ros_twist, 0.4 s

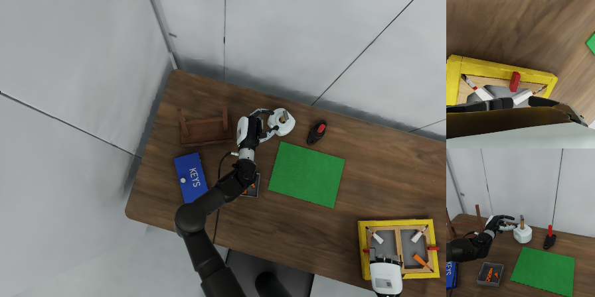R 262 -186 80, 39 2 -92, 75 57 33, 19, tips -54 132 169, -50 171 166, -38 120 98, -57 127 97, -78 130 93. L 604 255 118, 56 -83 -3, 83 55 7, 37, tips 63 122 172, 58 181 164, 42 123 105, 60 125 99, 80 126 100. Camera 303 350 1218, 14 4 -99, 27 -96 0

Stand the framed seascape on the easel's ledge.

right_twist: {linear: {x: 0.019, y: -0.061, z: 0.027}, angular: {x: -0.14, y: 0.08, z: 0.63}}
right_gripper: {position: 0.029}
right_thumb: {thumb_x: -0.001, thumb_y: -0.003, thumb_z: 0.001}
right_index: {index_x: 0.000, index_y: 0.003, index_z: 0.001}
right_middle: {middle_x: 0.000, middle_y: 0.000, middle_z: 0.000}
right_ring: {ring_x: 0.000, ring_y: 0.000, ring_z: 0.000}
right_little: {little_x: 0.000, little_y: 0.000, little_z: 0.000}
left_twist: {linear: {x: 0.000, y: 0.000, z: 0.000}, angular: {x: 0.00, y: 0.00, z: 0.00}}
left_gripper: {position: 0.040}
left_thumb: {thumb_x: 0.000, thumb_y: 0.000, thumb_z: 0.000}
left_index: {index_x: 0.000, index_y: 0.000, index_z: 0.000}
left_middle: {middle_x: 0.000, middle_y: 0.000, middle_z: 0.000}
left_ring: {ring_x: 0.000, ring_y: 0.000, ring_z: 0.000}
left_little: {little_x: 0.000, little_y: 0.000, little_z: 0.000}
